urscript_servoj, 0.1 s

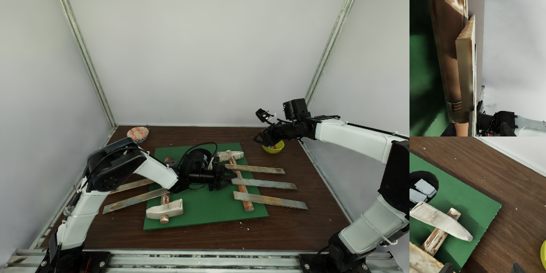R joints 15 92 71 -24 -19 -18, 413 -229 194, 56 49 -67, 66 -75 0, 46. L joints -53 130 70 45 30 -82, 278 -110 83, 10 -97 -23, 2 -23 97, 36. Camera -167 7 665, 77 0 -63, 1 -100 1
servoj([0.2689, 1.5979, 1.2385, -0.4169, -0.3389, -0.3100]) # right
rq_move(122) # right
servoj([-0.9279, 2.2646, 1.2134, 0.7800, 0.5298, -1.4251]) # left
rq_move(151) # left

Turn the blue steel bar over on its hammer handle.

rq_move(123) # right
servoj([-0.9314, 2.2676, 1.2192, 0.7636, 0.5272, -1.4203]) # left
rq_move(150) # left
